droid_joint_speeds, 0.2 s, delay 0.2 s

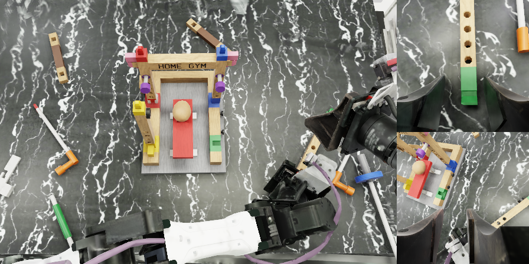R joints -6 60 55 -30 -35 0, 300 -238 247, 73 50 -47, 38 -86 -33, 31. L joints -76 142 104 -4 -39 -29, 237 -252 23, 76 -40 -52, -48 -88 -2, 49. Camera 61 -27 803, 34 0 -94, 4 -100 2

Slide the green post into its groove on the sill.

[0.00, 0.00, 0.00, 0.00, 0.00, 0.00, 0.67, 0.02, 0.09, 0.10, -0.01, 0.01, 0.01, 0.44]
